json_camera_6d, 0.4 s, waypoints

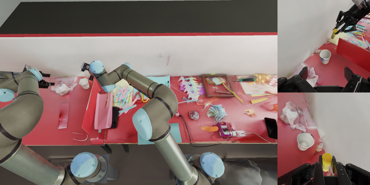R -342 -149 1103, -36 -3 93, 33 -94 10, 23. L -594 -87 1008, 60 -3 80, 61 67 -43, 87. Camera 1041, -1 -53 -85
{"right": {"position": [-0.342, -0.149, 1.103], "rotation": [-0.871, -0.343, -0.350, 0.331, -0.939, 0.097], "gripper": 0.023}, "left": {"position": [-0.594, -0.087, 1.008], "rotation": [0.521, -0.744, -0.418, 0.608, 0.668, -0.429], "gripper": 0.087}}

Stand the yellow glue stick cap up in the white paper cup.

{"right": {"position": [-0.446, -0.146, 1.110], "rotation": [-0.580, -0.748, -0.322, 0.642, -0.663, 0.385], "gripper": 0.000}, "left": {"position": [-0.595, -0.087, 1.008], "rotation": [0.521, -0.744, -0.418, 0.608, 0.667, -0.430], "gripper": 0.087}}
